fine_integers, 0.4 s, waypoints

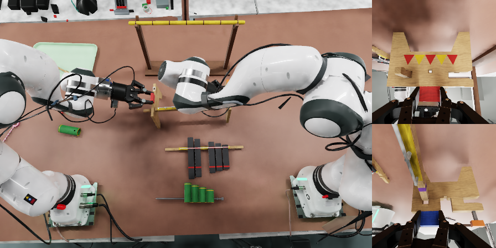R 346 -165 164, -1 -74 -67, 100 -2 0, 36. L 382 176 146, -4 -92 -39, 100 -5 1, 40. Camera -90 16 1039, 36 1 -93, -3 -100 -2
34626,-16511,16417,17405,17121,-7736,3642,38217,17629,14581,15485,14583,-10076,4036

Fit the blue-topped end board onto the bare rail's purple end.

34889,-15665,16528,17345,17144,-7906,2,38199,17602,14587,15471,14607,-10095,0
